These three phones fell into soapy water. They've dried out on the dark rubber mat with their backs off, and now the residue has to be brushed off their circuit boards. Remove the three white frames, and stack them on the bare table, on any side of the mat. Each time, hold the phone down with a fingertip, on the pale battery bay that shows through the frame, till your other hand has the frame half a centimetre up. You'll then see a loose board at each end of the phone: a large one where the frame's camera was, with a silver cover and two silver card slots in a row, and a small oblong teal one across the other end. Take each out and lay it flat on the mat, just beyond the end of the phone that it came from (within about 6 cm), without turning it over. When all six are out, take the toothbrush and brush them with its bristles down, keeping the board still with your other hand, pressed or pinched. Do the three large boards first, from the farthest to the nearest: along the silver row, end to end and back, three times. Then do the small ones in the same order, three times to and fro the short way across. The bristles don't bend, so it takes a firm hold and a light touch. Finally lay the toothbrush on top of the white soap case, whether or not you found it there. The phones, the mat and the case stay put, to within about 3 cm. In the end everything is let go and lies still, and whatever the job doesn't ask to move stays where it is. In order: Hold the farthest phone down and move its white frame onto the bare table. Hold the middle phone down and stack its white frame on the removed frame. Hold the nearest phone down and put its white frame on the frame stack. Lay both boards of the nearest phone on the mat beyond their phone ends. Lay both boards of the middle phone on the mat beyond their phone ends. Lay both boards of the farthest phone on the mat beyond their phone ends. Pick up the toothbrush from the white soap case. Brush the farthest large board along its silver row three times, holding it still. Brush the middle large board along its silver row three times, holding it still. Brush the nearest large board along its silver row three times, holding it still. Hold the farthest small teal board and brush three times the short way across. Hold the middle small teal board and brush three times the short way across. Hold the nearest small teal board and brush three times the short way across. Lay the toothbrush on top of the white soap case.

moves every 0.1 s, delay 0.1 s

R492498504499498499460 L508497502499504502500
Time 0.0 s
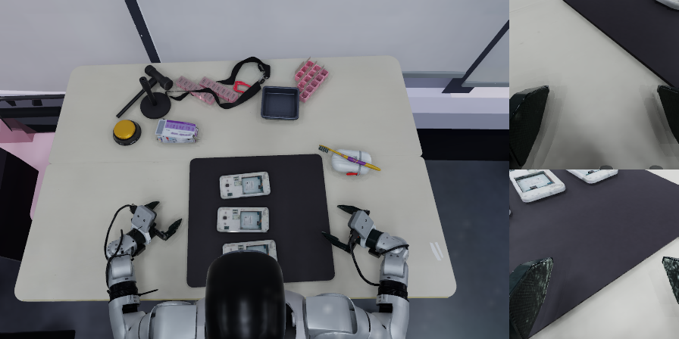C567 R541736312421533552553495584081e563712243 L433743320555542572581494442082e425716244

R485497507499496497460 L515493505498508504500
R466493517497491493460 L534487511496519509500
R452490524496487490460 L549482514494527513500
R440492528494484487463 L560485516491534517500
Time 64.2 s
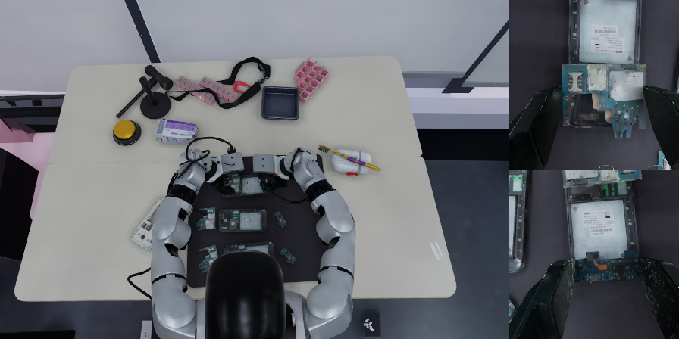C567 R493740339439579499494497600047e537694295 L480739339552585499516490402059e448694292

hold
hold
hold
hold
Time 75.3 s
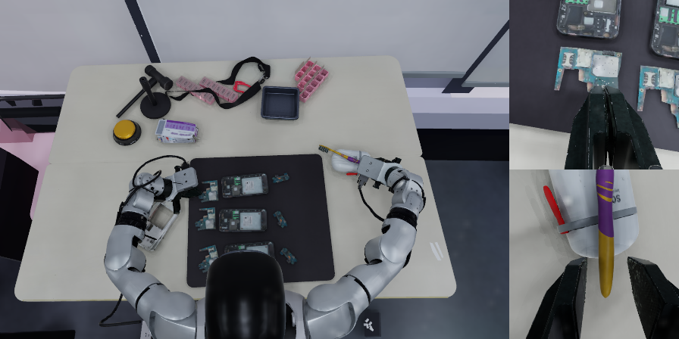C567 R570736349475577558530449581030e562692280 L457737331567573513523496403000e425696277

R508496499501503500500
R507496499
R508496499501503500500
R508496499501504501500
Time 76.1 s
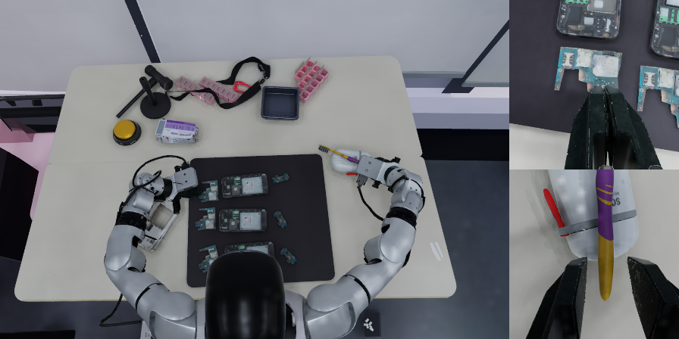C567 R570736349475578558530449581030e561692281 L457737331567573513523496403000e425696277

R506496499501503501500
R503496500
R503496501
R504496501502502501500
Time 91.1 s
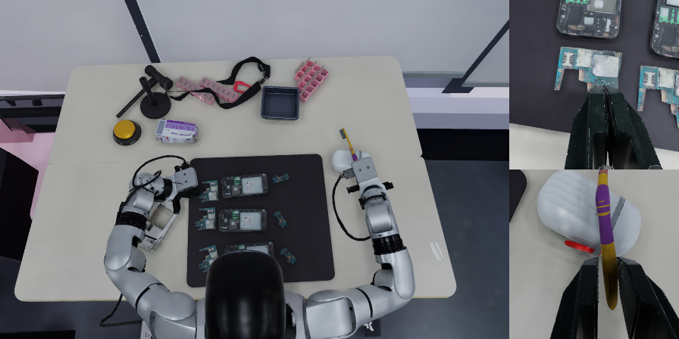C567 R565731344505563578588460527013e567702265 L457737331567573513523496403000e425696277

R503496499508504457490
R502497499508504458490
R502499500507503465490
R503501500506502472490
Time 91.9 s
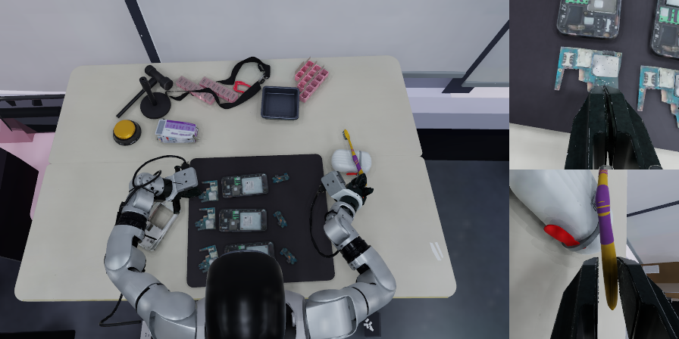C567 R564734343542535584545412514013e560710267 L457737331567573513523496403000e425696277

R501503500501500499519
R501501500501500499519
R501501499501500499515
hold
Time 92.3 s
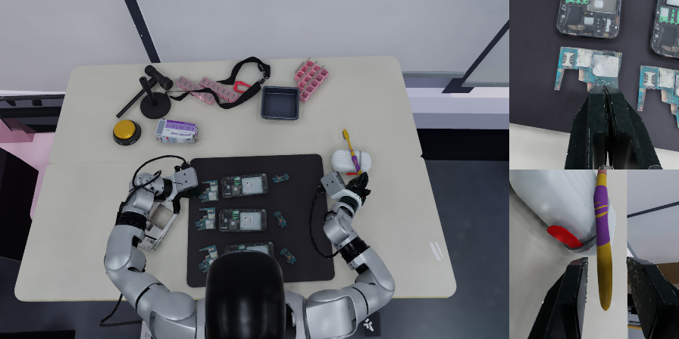C567 R564735344542534584544411514029e560711267 L457737331567573513523496403000e425696277

hold
hold
hold
hold
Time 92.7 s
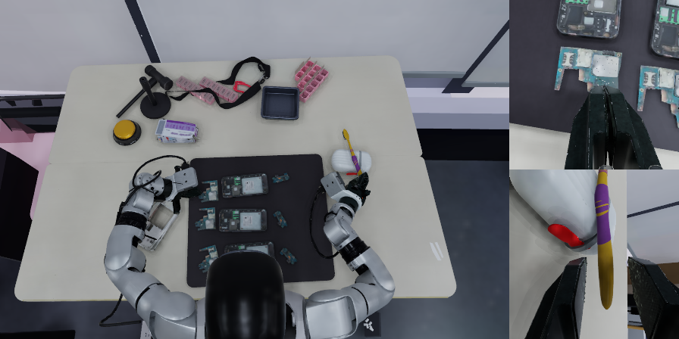C567 R564735343542533585544411513030e560711266 L457737331567573513523496403000e425696277

hold
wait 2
R499499500
R498498499
R492494497
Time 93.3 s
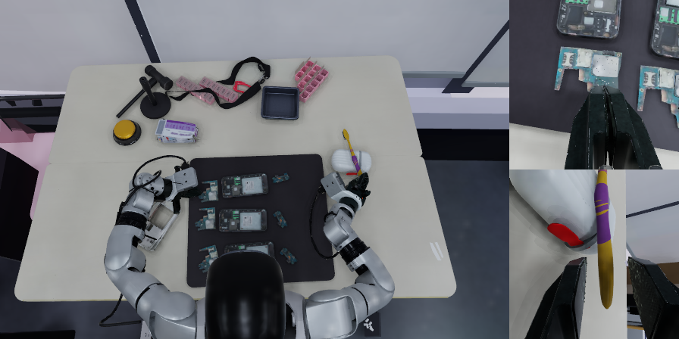C567 R564735343542533585543411513030e560711266 L457737331567573513523496403000e425696277

R485490495
R483487496500500506500
R484485499500499512500
R491486508500498524500
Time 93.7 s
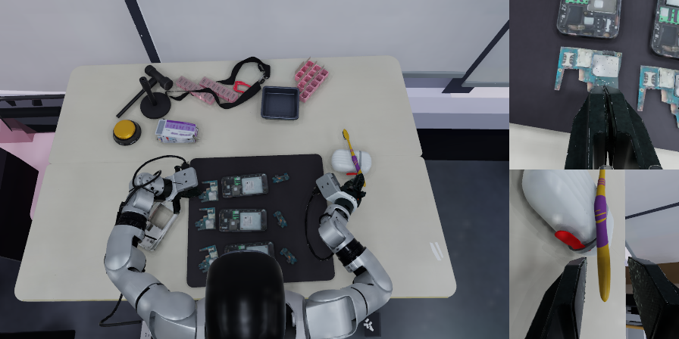C567 R560732342541534585546412513030e559711266 L457737331567573513523496403000e425696277

R496487515500496534500
R502489521501496540500
R501491523502495543500
R503493524503496544500
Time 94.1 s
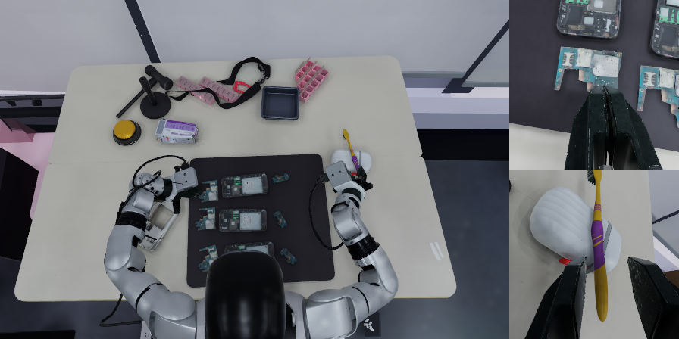C567 R560728346522548585575435517030e562708268 L457737331567573513523496403000e425696277

R503494524503496544500
R503496522503496541500
R504496519503496538500
R502497513502497526500
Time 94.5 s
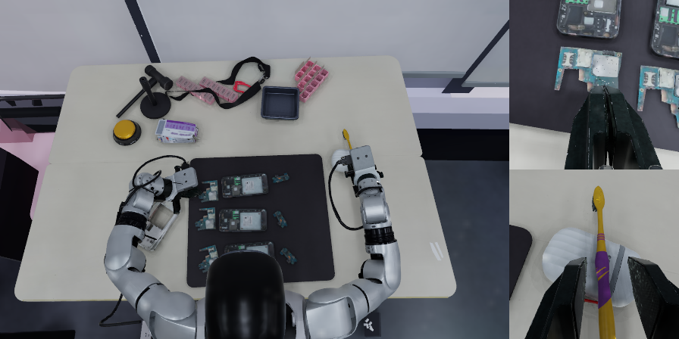C567 R562727354494553585595478520030e562705271 L457737331567573513523496403000e425696277

R502496508502498516500
R499496504502499508500
R498495503502499504500
R497493503502499502500
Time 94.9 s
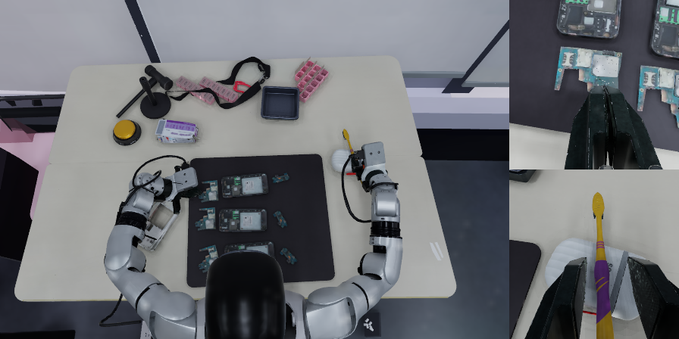C567 R564728356485551585598495521030e562703273 L457737331567573513523496403000e425696277

R496494502
R496494502
R496494502
R496494502
R496494502
R496495502
R498496502
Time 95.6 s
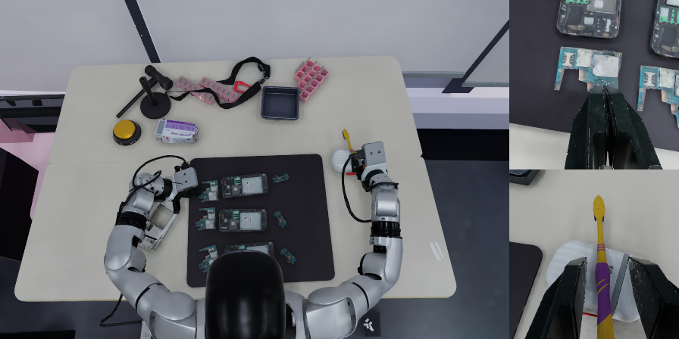C567 R563727357484550585598495521030e562703273 L457737331567573513523496403000e425696277

R499497501
R499497501
R500498501
R500498501
R500498501
R500497501
R500497501
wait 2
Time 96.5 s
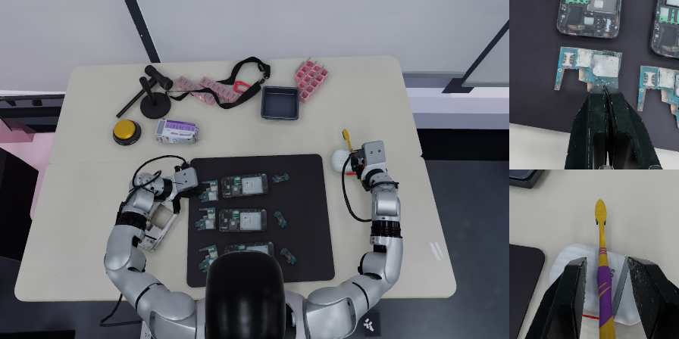C567 R563726357483549585597496522030e562703273 L457737331567573513523496403000e425696277

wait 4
R499504502
R499508503
R499513506
R498518507499498500500
R499517505
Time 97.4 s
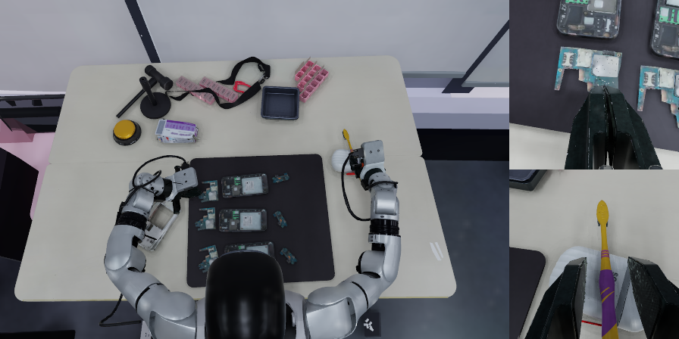C567 R562728358482548586598498522030e561703274 L457737331567573513523496403000e425696277

R500514502
R499513501
R498513501
R498511500
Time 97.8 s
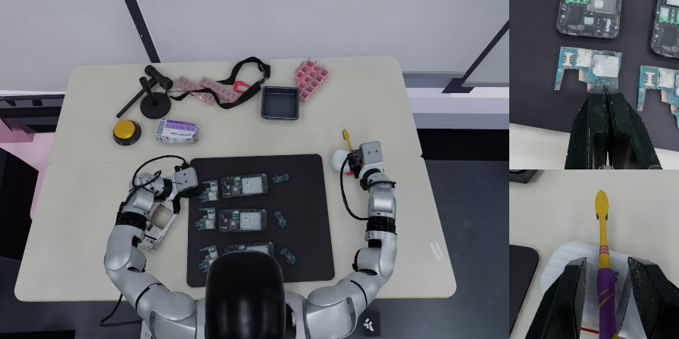C567 R563732360481549585597498523030e559704276 L457737331567573513523496403000e425696277

R498509500
R498507500500499499469
R498506499499499499469
R498503499499499499483
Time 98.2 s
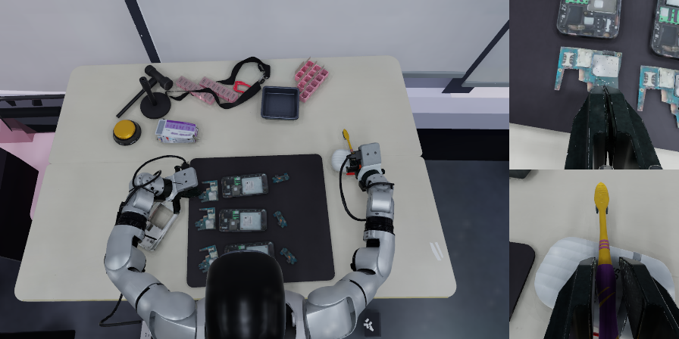C567 R563734360481548585597498523014e559705276 L457737331567573513523496403000e425696277

R498503499499499499489
R498503499499499499489
R498503499499499499489
R498503499
R498503499
R498503499
R499503499
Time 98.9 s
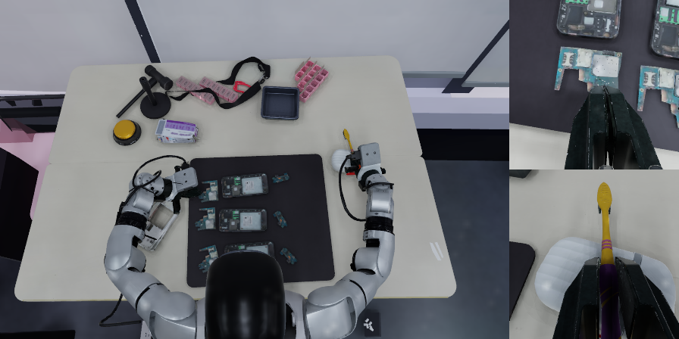C567 R562734360481549585597497523011e558705276 L457737331567573513523496403000e425696277

R499502499
hold
R499495499
R499490499
R490485497499496500490
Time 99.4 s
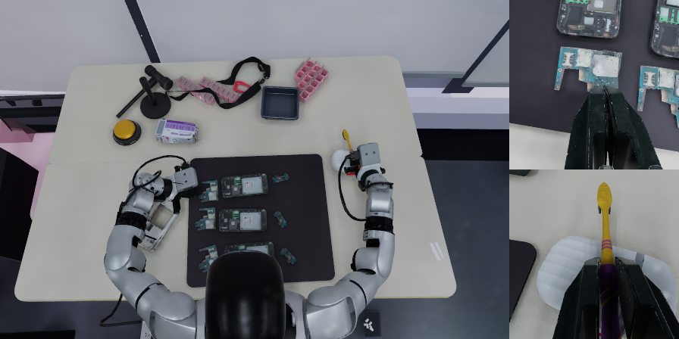C567 R562734360481550585597497524011e559705276 L457737331567573513523496403000e425696277

R481482496500491500490
R455487491499479499490
R435494487498470497490
R420499483497462496490
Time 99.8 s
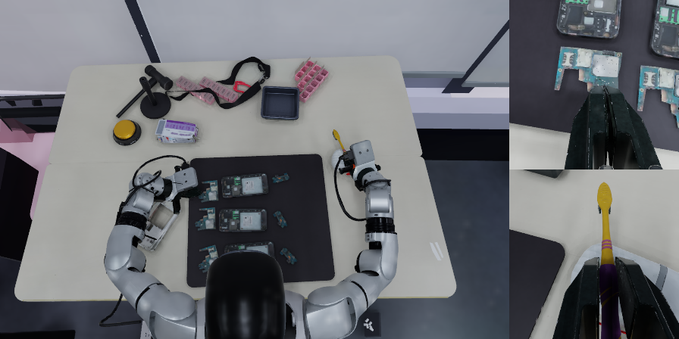C567 R552730357469552580592495539011e560703275 L457737331567573513523496403000e425696277

R417500482496460496490
R416501481496459495490
R416502480496459495490
R416504479496459495490
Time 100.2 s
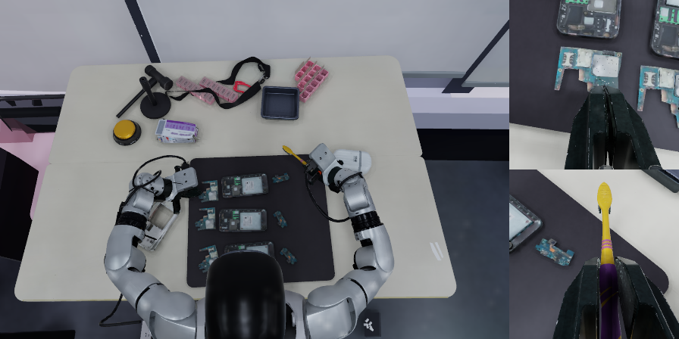C567 R521730349438557554562494578011e557702279 L457737331567573513523496403000e425696277

R417505479496459495490
R424507480496462494490
R427508480496463494490
R447510486497473495490
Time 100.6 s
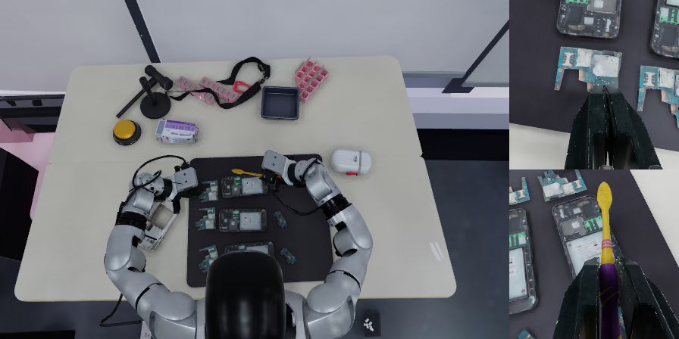C567 R490730339423562515516496599011e546700289 L457737331567573513523496403000e425696277

R466511491498481497490
R488510498500492498490
R495506501501497500490
R499501502
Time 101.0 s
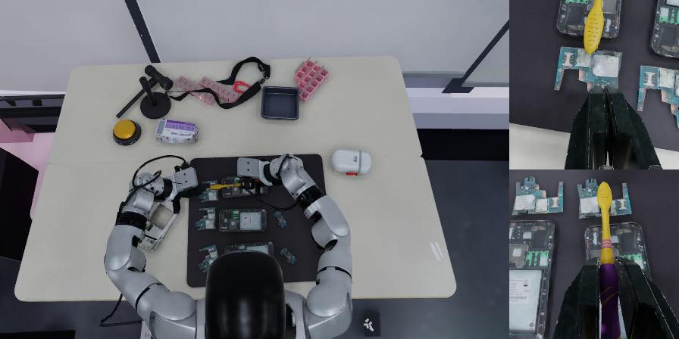C567 R478734334424565497495498600011e535699293 L457737331567573513523496403000e425696277

R497499502
R497498501
R497498501
R498497501
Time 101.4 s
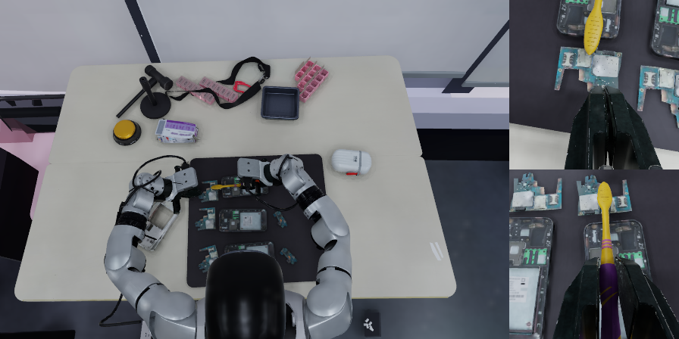C567 R478735334424565497494498600011e535699293 L457737331567573513523496403000e425696277

R498497501
R498497501
R498497502
R497497502
R497498502
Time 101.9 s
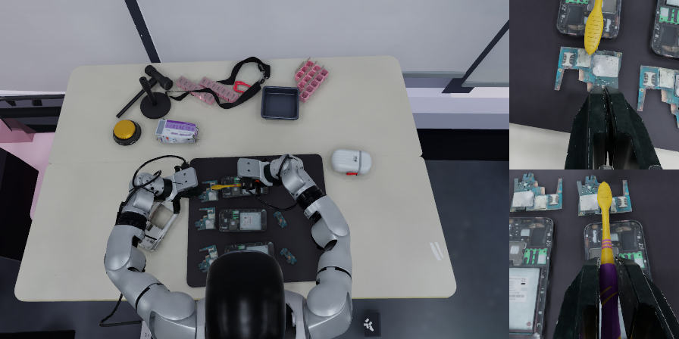C567 R479735334424565497494498600011e535699293 L457737331567573513523496403000e425696277

R497497501
R497496501
R497496501
R498497501
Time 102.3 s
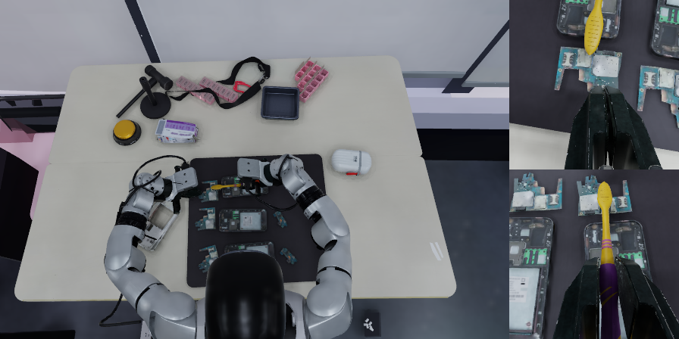C567 R478735334424565497494497600011e535699293 L457737331567573513523496403000e425696277

R498498502
R498497502
R498498502
R497497501
R497497501
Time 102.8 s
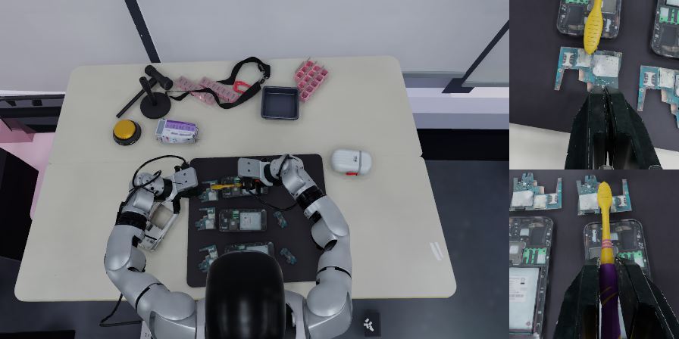C567 R479735334424565497494498600011e535699293 L457737331567573513523496403000e425696277

R497497501
R498497501
R498497502
R498497502
R498498502 L501503501
